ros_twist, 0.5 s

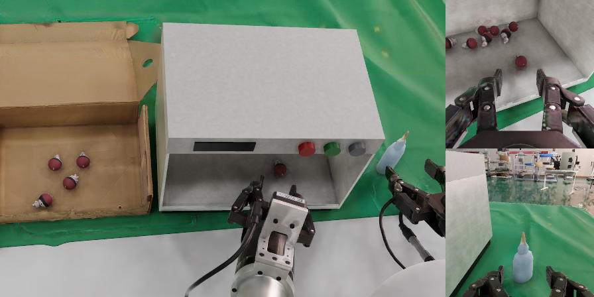R 479 -274 63, 88 17 -45, 19 -98 0, 67. L 438 -44 74, 82 -28 -49, -33 -94 -1, 43. Camera -3 193 886, 53 -17 -83, -8 -99 14

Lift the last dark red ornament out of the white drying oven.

right_twist: {linear: {x: 0.000, y: 0.000, z: 0.000}, angular: {x: 0.00, y: 0.00, z: 0.00}}
right_gripper: {position: 0.067}
left_twist: {linear: {x: 0.020, y: -0.007, z: -0.011}, angular: {x: -0.03, y: -0.01, z: -0.01}}
left_gripper: {position: 0.044}
